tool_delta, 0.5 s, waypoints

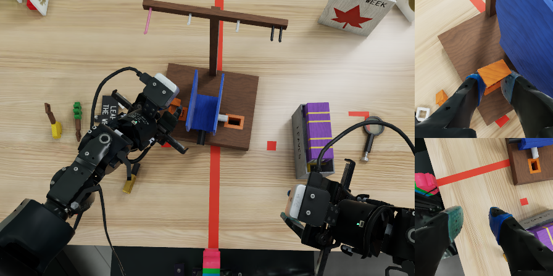R 124 629 34, -59 77 24, 33 -4 94, 25. L -63 738 225, 46 69 56, 77 0 -64, 15. Camera 822, 0 98 22, 100 0 0

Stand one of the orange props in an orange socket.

R500500500500500500501 L488500513500500501485
